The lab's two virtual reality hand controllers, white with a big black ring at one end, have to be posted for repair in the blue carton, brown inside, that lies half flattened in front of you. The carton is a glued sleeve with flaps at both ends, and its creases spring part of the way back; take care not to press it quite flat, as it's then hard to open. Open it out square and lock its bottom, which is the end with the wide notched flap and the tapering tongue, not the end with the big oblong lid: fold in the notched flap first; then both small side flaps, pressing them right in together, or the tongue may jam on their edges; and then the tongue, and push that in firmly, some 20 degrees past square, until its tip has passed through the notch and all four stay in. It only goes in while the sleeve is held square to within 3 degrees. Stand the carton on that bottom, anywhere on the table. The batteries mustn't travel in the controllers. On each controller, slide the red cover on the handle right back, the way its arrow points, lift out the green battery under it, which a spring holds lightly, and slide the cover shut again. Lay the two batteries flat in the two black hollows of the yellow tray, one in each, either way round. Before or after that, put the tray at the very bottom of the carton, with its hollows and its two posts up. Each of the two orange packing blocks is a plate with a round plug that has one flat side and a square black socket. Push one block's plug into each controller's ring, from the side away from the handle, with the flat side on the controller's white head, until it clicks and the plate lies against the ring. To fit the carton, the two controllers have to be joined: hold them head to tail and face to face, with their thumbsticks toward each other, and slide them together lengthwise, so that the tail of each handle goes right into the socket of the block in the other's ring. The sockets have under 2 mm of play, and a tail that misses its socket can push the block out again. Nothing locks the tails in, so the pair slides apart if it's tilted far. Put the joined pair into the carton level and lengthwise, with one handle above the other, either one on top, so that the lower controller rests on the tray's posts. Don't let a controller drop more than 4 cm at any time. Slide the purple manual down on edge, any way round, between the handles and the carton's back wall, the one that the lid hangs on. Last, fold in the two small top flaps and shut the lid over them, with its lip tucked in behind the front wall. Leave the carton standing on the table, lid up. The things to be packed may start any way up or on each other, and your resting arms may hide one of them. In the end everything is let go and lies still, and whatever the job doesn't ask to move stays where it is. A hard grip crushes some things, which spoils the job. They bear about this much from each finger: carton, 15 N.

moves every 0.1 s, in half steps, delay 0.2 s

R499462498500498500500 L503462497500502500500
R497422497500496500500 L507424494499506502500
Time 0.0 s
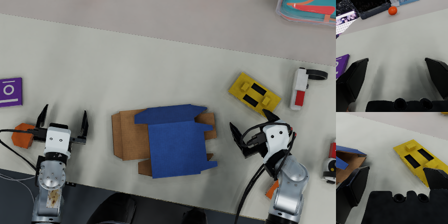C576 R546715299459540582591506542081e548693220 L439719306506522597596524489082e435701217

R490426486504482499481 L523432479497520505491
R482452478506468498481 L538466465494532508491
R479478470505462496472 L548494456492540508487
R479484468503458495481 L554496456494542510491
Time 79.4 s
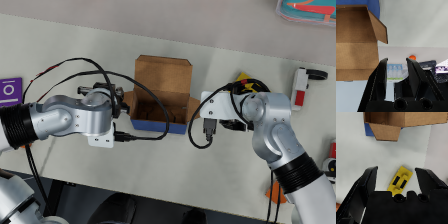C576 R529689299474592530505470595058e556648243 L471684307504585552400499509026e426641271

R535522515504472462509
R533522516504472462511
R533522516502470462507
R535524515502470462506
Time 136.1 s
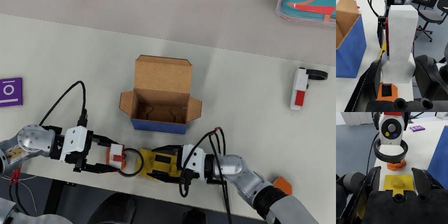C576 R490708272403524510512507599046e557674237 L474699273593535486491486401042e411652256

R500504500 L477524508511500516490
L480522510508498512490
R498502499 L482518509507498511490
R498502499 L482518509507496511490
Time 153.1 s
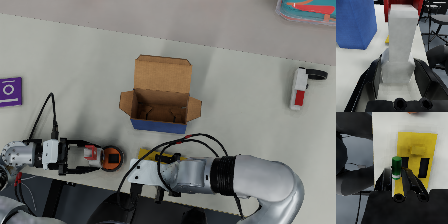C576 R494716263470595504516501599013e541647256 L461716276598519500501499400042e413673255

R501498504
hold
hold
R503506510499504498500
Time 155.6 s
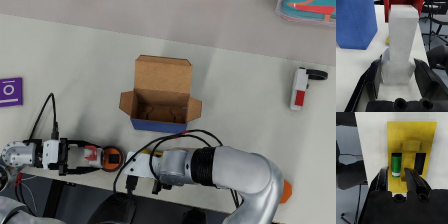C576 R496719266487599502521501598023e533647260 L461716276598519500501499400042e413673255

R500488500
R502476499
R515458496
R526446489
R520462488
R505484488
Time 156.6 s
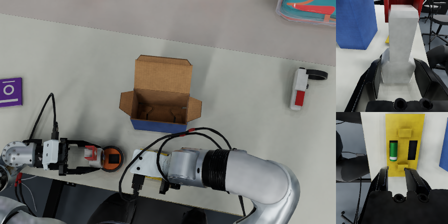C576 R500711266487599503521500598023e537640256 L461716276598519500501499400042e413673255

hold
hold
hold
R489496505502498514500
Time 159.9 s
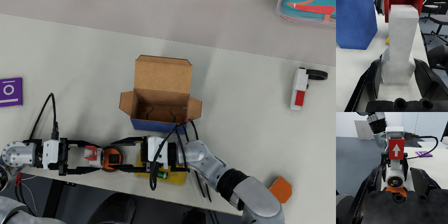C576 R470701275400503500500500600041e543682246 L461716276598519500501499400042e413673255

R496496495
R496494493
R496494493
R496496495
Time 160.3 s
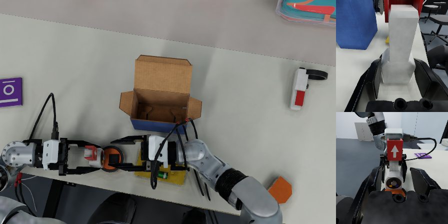C576 R470701275400502500500499600041e542683246 L461716276598519500501499400042e413673255

hold
hold
hold
R473484501
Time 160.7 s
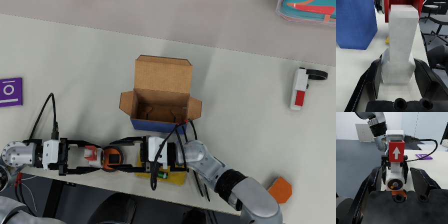C576 R469700275400501500500499600041e542683246 L461716276598519500501499400042e413673255

R447470502
R454476500
R463492500
R463502502
R471502500499500496495
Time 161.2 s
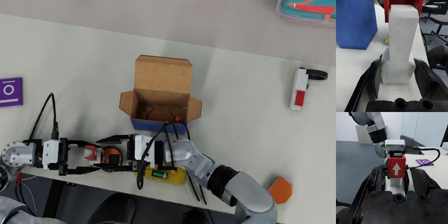C576 R462696275400499500500500600041e539682249 L461716276598519500501499400042e413673255

R490506503500500494495
R500506500501500496490
R499504498501498498490
R500502500501498498490
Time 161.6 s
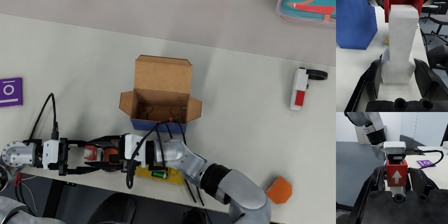C576 R458696275400500500500501600033e537682250 L461716276598519500501499400042e413673255

R499504498501498498490
R500502500501500498492
R500502500501500498495
R500502500501500498495
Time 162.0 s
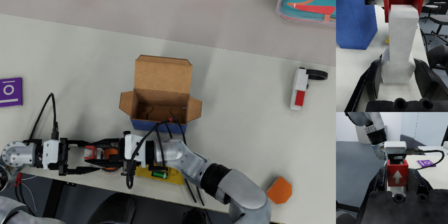C576 R458696275400500500500501600026e537682250 L461716276598519500501499400042e413673255

R501528502500500500505
R501554502
R502562501
R502554501
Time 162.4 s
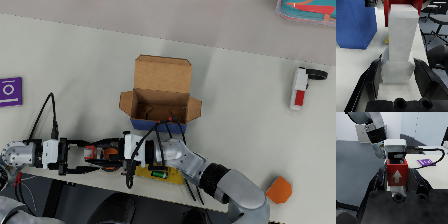C576 R458700275400500500500500600026e535684249 L461716276598519500501499400042e413673255

R501532502
R500516500
R500512500
R500510500
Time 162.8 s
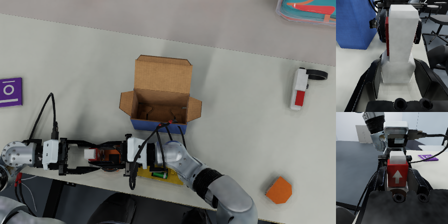C576 R458705275400499499499499600026e532688247 L461716276598519501501499400042e413673255

R500510500497502497514
R500510500497502497513
R501506496499500498507
R501504496
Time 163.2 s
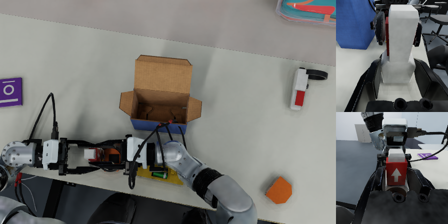C576 R458706276400500500500500600037e531688247 L461716276598519501501499400042e413673255

R499500496
hold
R516496498
R529494498
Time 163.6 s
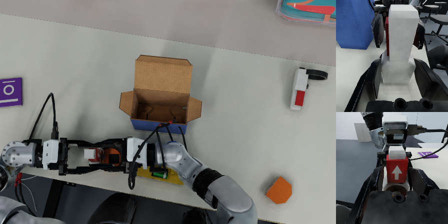C576 R459707275400501500500500600038e532688247 L461716276598519501501499400042e413673255

R533492499
R524488497
R519488501
R517488502
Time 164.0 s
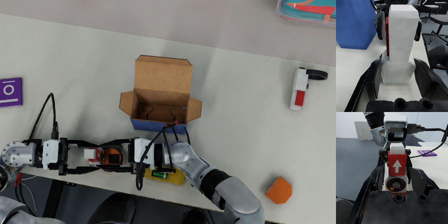C576 R463707275400502500500500600038e535687247 L461716276598519501501499400042e413673255

R516490504
R518490503
R518490505
R514488505
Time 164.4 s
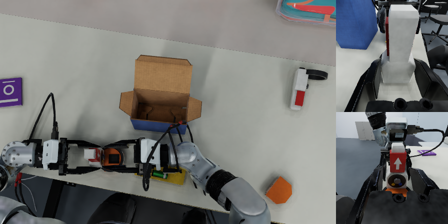C576 R466706274400502499499500600038e538686246 L461716276598519501501499400042e413673255

R507490504
R504492505
R502492506
R502494508
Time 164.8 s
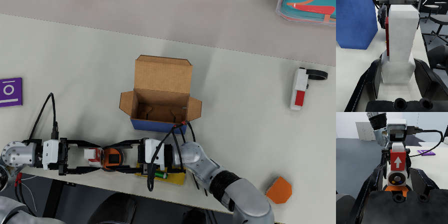C576 R468706274400502499499500600038e539686245 L461716276598519501501499400042e413673255

R502494508
R502496506
R501498504
hold
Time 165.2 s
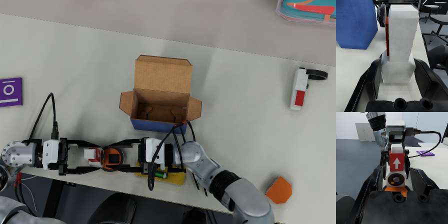C576 R468705275400501500500500600038e539686246 L461716276598519501501499400042e413673255

hold
hold
hold
R515500500 L496476516498492501490
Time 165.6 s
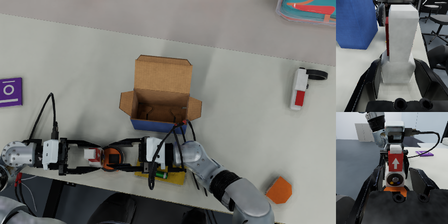C576 R468705275400501500500500600038e539685245 L461716276598519501501499400042e412672255

R531498500 L493450533498484501490
R535500499 L494442539501482498490
R520498497 L501442562508476492490
R505498496 L498454577508470492490
L495460580511470493490
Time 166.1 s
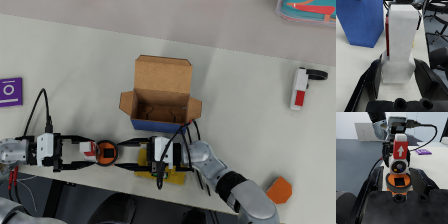C576 R473705275400501500500500600038e541685245 L458712279597524507509494401042e411666255

L492466583511468493490
L489468588511464493490
L489470582511468493490
L490474584511468493490
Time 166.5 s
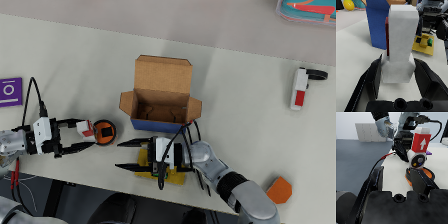C576 R473705275400501500500500600038e542685244 L457709291594523524526494404042e411665256

L488478591511464495490
L488478584511468495490
L488482584511468495490
L486486591513466494490
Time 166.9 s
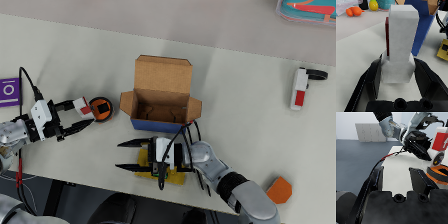C576 R473705275400501500500500600038e542685244 L454710305587523544546494412042e412666258

L486484585513468496490
L485488575513470496490
L487488566513474496490
L490488561513478496490
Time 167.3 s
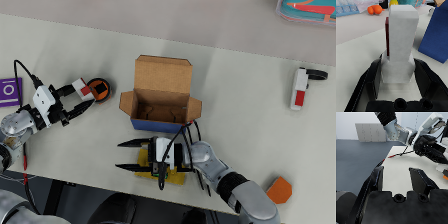C576 R473705275400501500500500600038e542685244 L453712315579523557559494420042e415670260

L489482557513482496490
L491480550513484496490
L492478538512488497490e506514500
L495484526510492497490e506514498
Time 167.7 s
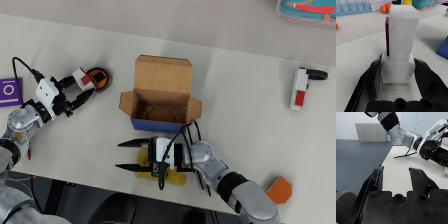C576 R473705275400501500500500600038e542685244 L452716322573522565567495426042e417674262

L497488518510496499490
L500494515510498499490
L499500511508498498490
L498504509
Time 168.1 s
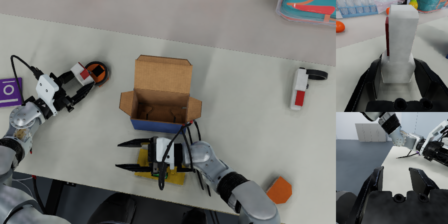C576 R473705275400501500500500600038e542685244 L451716325570519569570496429042e419677262

L498506507
L497504505
L499502504
L499502502498498501517
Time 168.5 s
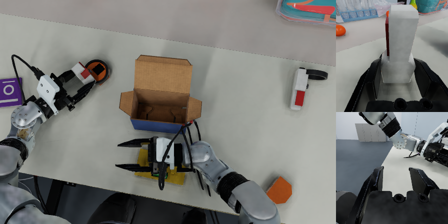C576 R473705275400501500500500600038e542685244 L451716326571517569570499428042e420679262

L499502502498498501517
L501492504504498499512
L503480510508498498500
L503482510508500498500
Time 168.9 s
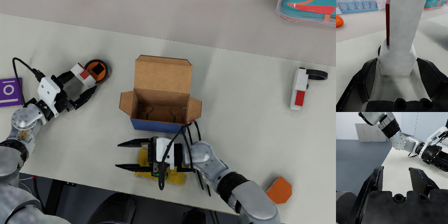C576 R473705275400501500500500600038e542685244 L450719325569521569571496430057e421680262

L502486506
L500490506
L499496502
hold
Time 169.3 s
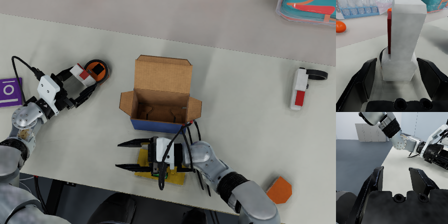C576 R473705275400501500500500600038e542685244 L451717326570518569571497430057e421680262

hold
hold
R529502494495506489506 L486496485
R559504488490512480506 L469492469
R552506484490510480500 L473494468
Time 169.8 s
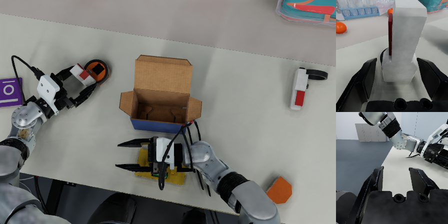C576 R475705275400502501501501600040e544683243 L450717326570518570571498430057e420679261

R544502478490508480507 L474490468
R554504479489512474507 L468490465
R551506482489510476500 L471492469
R548506478488508478506 L486494485
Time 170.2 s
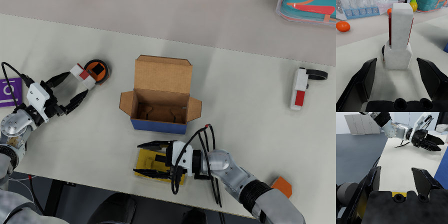C576 R485705273401514509510506599048e553677239 L445716320570519569571499429057e417677259

R559508480489512476506 L496496495
R554506485490512478500 L495502497
R551506482488512478507 L495504497
R562508483487514475506 L495504497
